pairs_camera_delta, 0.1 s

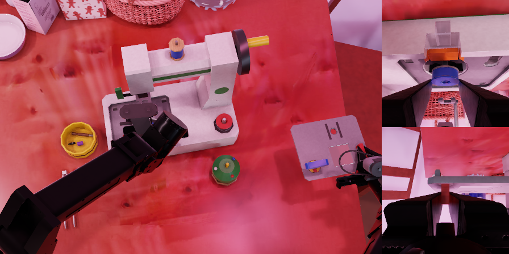R 365 51 985, -16 -60 78, -98 17 -7, 8. L -98 6 1099, -8 -28 96, -99 12 -5, 39. Camera 1106, 0 -36 -93

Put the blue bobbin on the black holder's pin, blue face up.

R: position x=+0 y=+0 z=+0 grip=-8 | L: position x=+0 y=-4 z=+0 rotation rx=+1.1 ry=-0.2 rz=-0.5 grip=-10
